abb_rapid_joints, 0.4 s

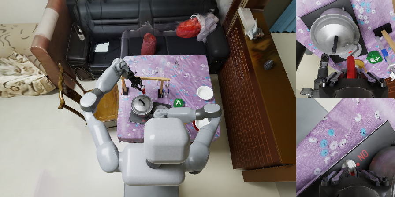R joints 14 57 -79 108 -1 -35 -45, 392 14 56, 18 24 -95, 71 64 30, 19. L joints -35 -63 73 -53 135 12 -86, 561 65 309, -26 -53 -81, 86 -51 6, 23. Camera -101 24 1463, 46 0 -89, 0 -100 0
T_ROB_R: MoveAbsJ [14.0,56.5,-79.4,107.8,-0.9,-35.5,-44.9], vmax, fine, tool0;
T_ROB_R: g_MoveTo 19.1;
T_ROB_L: MoveAbsJ [-34.5,-62.5,73.2,-53.5,135.1,11.9,-86.4], vmax, fine, tool0;
T_ROB_L: g_MoveTo 22.6;

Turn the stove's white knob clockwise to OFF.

T_ROB_R: MoveAbsJ [12.4,56.1,-77.5,107.9,1.2,-38.5,-44.0], vmax, fine, tool0;
T_ROB_R: g_MoveTo 17.2;
T_ROB_L: g_MoveTo 0.0;
